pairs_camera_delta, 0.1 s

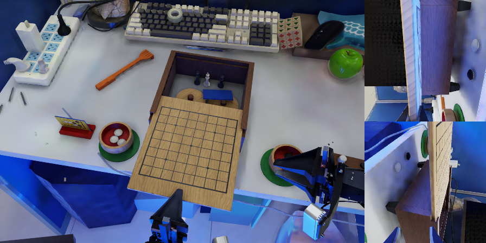R 181 86 560, -87 -14 47, -28 -65 -70, 25. L -6 131 534, 25 -78 58, 0 59 80, 6. Camera 605, 0 -58 -82

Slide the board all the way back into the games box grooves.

R: position x=+0 y=+0 z=+0 rotation rx=+0.0 ry=+0.1 rz=+0.0 grip=+1 | L: position x=-5 y=-9 z=+5 rotation rx=+0.0 ry=-1.4 rz=-2.0 grip=-6
